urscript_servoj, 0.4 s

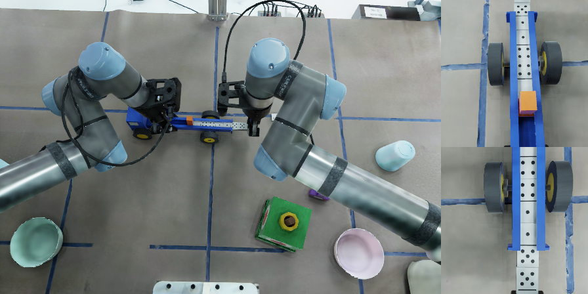R joints 38 -44 75 -84 115 -28, 541 -112 55, 0 -1 -100, 100 -3 0, 22. L joints -41 -131 -68 -132 -126 20, 549 115 42, 0 -34 -94, -100 1 -1, 33. Camera 195 -22 807, 35 0 -94, 2 -100 1
servoj([0.6634, -0.7619, 1.3124, -1.4675, 2.0122, -0.4862]) # right
rq_move(192) # right
servoj([-0.7142, -2.2931, -1.1833, -2.2961, -2.1940, 0.3421]) # left
rq_move(158) # left

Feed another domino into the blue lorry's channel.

servoj([0.6582, -0.7514, 1.3015, -1.4520, 2.0055, -0.4765]) # right
rq_move(254) # right
rq_move(255) # left
